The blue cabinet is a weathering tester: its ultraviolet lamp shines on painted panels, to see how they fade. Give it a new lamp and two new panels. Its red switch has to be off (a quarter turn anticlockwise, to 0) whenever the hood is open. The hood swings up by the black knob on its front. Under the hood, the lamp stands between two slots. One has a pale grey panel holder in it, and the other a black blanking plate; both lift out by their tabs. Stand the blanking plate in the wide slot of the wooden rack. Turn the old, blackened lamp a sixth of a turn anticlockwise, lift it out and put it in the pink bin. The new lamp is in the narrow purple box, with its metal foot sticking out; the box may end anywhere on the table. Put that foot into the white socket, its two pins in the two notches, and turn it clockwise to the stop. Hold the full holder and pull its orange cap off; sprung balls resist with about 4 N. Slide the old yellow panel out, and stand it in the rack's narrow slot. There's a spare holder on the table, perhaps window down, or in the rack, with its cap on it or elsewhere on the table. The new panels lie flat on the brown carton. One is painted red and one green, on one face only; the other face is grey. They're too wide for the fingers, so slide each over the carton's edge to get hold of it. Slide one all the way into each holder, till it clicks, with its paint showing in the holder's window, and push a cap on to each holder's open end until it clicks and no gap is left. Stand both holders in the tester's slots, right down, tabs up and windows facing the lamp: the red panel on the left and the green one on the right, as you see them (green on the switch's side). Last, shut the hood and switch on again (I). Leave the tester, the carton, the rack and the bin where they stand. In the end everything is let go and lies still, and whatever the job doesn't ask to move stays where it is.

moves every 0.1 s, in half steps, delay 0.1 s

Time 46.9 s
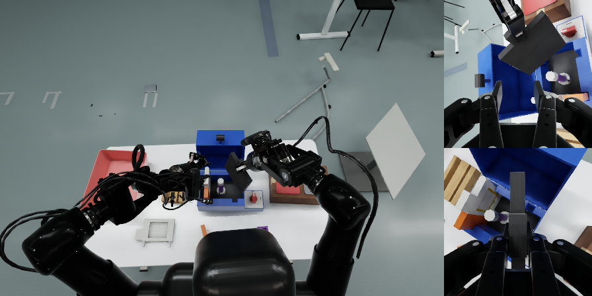C561 R518725357463589528419484444020e575642290 L488703341546573550492560420043e416632266

R490454495531452515490
R479448486541458512490
R473444483549464511490
R466444473554468505490
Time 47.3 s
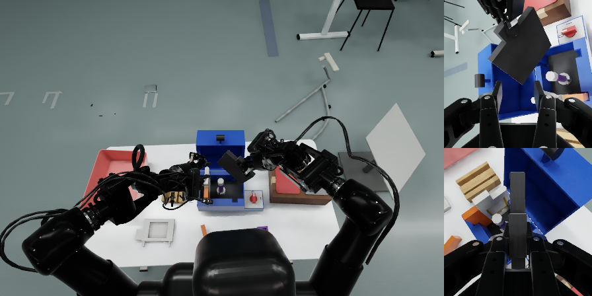C561 R516715355447577534443497418019e585643286 L488703341546573550492560420043e416632266

R465450471557474497490
R459460464553472487490 L491488493500500498500
R459472462550470479490 L483478486503498494500
R463484466543466474490 L491486491500500498500
